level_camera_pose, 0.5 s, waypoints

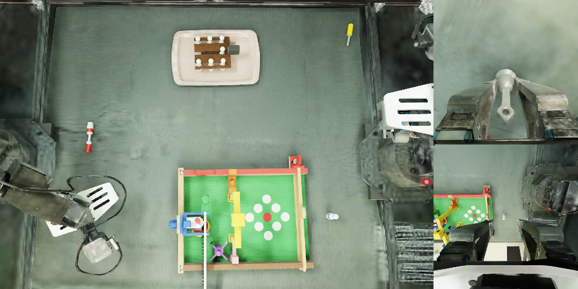R 293 520 117, 0 100 -1, 100 0 1, 35. L -267 840 8, 0 100 0, -86 1 -51, 20. Camera 858, 2 98 18, 100 -2 0
R573630279500600499600500501035 L433710252500600500414501449020

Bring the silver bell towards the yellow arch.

R573630279500600499600500501036 L433710252500600501414500449045
